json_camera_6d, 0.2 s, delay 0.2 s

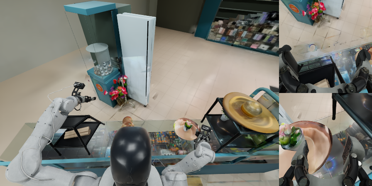R 541 332 987, 38 -34 86, 91 30 -29, 78. L -411 30 916, 17 -17 97, 98 16 -14, 120. Camera 1105, 0 -70 -71
{"right": {"position": [0.541, 0.332, 0.987], "rotation": [0.162, -0.888, -0.430, 0.909, 0.305, -0.286], "gripper": 0.078}, "left": {"position": [-0.411, 0.030, 0.916], "rotation": [0.131, -0.972, -0.194, 0.977, 0.160, -0.141], "gripper": 0.120}}

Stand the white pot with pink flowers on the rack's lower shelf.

{"right": {"position": [0.504, 0.344, 0.992], "rotation": [0.097, -0.907, -0.409, 0.965, 0.186, -0.183], "gripper": 0.078}, "left": {"position": [-0.411, 0.030, 0.916], "rotation": [0.131, -0.972, -0.194, 0.977, 0.160, -0.141], "gripper": 0.120}}
